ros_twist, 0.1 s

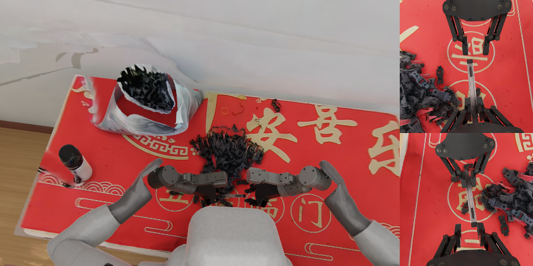R 314 -85 130, 1 65 -76, 100 -2 -1, 25. L 319 1 109, 5 -74 -67, -100 -6 0, 10. Camera -38 57 1239, 46 3 -89, 6 -100 0

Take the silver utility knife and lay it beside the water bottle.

right_twist: {linear: {x: -0.041, y: 0.091, z: -0.119}, angular: {x: 0.12, y: 0.08, z: -0.86}}
right_gripper: {position: 0.033}
left_twist: {linear: {x: 0.036, y: 0.274, z: -0.035}, angular: {x: -0.03, y: -0.01, z: 1.08}}
left_gripper: {position: 0.000}
